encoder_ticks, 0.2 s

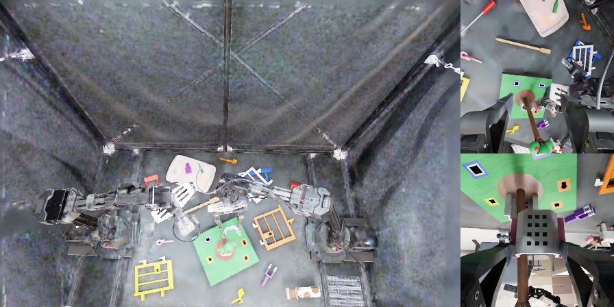R joints -17 28 -18 34 100 63, 5 -29 168, -63 -14 -77, 18 -98 3, 52. L joints 3 -12 -5 10 91 54, 52 134 338, 17 -25 -95, 60 -74 31, 63. Camera -197 -1 1249, 44 -2 -90, 2 -100 3
1859,2365,1841,2436,3183,2764,52,2077,1908,1995,2164,3087,2663,63

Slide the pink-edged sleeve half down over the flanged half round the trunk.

1876,2367,1841,2463,3155,2789,11,2077,1908,1995,2164,3087,2663,63
